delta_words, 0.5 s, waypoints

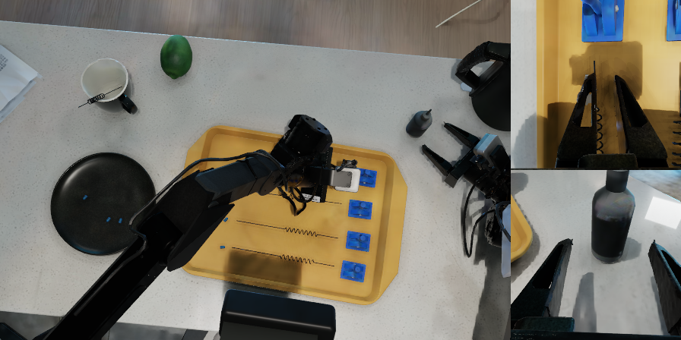R 354 1073 352, -69 18 70, 71 0 70, 59. L 157 1096 290, 62 77 16, -14 31 -94, 13. Camera 1118, 0 96 26, 100 0 0

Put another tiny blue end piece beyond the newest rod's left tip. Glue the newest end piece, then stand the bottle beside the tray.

R right 0 tipaway 0 open 1 L left 14 up 44 near 2 tipright 1 open 17
